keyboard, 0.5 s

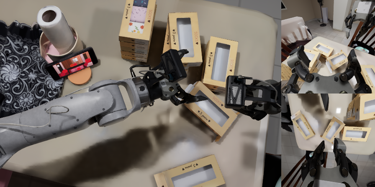R 251 640 138, -43 90 5, 15 1 99, 28. L 150 627 211, 93 12 34, 34 3 -94, 121. Camera 884, 0 97 25, 100 0 0

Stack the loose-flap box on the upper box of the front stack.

R> x7 L> x1
